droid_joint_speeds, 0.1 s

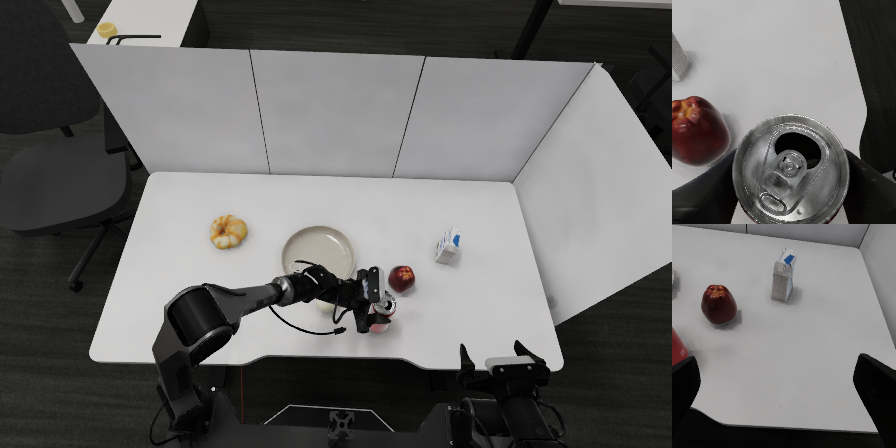R joints 3 -2 -25 2 60 -8, 110 -304 233, 86 4 -50, 9 -99 8, 100. L joints -50 108 -63 -78 28 106, 224 -111 121, 2 -77 -64, -100 -2 -1, 57. Camera -83 9 994, 52 1 -85, 5 -100 2

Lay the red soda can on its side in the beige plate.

[0.00, 0.00, 0.00, 0.00, 0.00, 0.00, 0.00, 0.02, -0.12, -0.07, 0.36, 0.12, -0.35, 0.48]
